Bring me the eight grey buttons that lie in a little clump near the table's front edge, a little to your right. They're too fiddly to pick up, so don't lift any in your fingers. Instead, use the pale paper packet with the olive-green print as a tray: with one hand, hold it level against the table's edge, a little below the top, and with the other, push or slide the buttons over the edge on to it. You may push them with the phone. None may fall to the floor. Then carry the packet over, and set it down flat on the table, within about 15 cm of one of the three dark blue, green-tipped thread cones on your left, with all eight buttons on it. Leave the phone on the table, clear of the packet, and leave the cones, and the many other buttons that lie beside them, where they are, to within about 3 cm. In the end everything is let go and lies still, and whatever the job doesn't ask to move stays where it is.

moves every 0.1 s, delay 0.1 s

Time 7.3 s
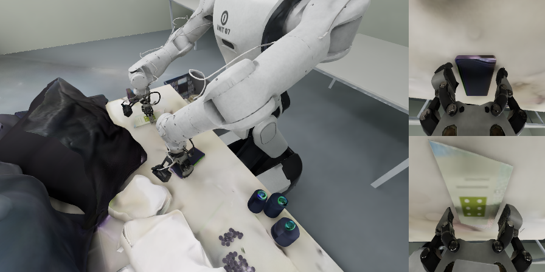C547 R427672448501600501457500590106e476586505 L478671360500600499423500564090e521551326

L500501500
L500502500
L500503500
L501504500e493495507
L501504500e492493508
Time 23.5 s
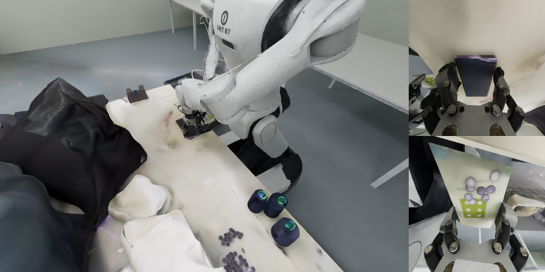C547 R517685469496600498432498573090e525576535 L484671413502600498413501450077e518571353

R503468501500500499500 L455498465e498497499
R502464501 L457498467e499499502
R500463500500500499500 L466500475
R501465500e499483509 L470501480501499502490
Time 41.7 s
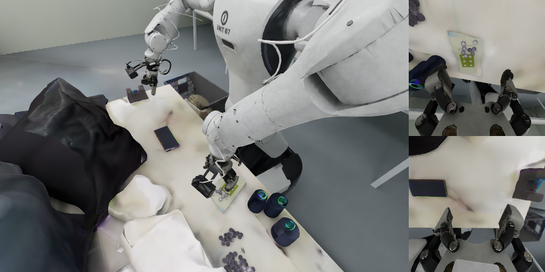C547 R431633458471594483449499586109e480544535 L517648336500600500426500567109e550521302

hold
hold
hold
hold
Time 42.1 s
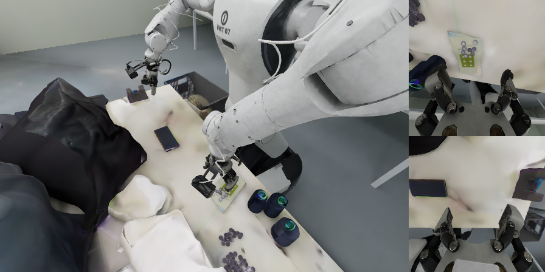C547 R431633458471594483449499586109e480544535 L517648336500600500426500567109e550521302

done
